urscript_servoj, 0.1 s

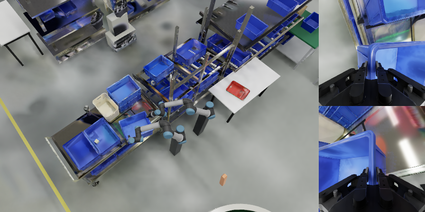R joints -124 -35 48 -134 -100 76, 457 529 715, 43 33 -84, -28 -84 -47, 17. L joints -121 -58 78 -117 -113 -16, 341 938 737, 40 -10 -91, 87 -26 41, 17. Camera -705 1328 3835, 34 -30 -89, -65 -76 1
servoj([-2.1700, -0.6076, 0.8326, -2.3468, -1.7454, 1.3216]) # right
rq_move(204) # right
servoj([-2.1140, -1.0177, 1.3532, -2.0377, -1.9717, -0.2852]) # left
rq_move(203) # left

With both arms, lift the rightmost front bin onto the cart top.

servoj([-2.1719, -0.6021, 0.8398, -2.3542, -1.7392, 1.3228]) # right
rq_move(116) # right
servoj([-2.1137, -1.0120, 1.3524, -2.0357, -1.9727, -0.2844]) # left
rq_move(254) # left
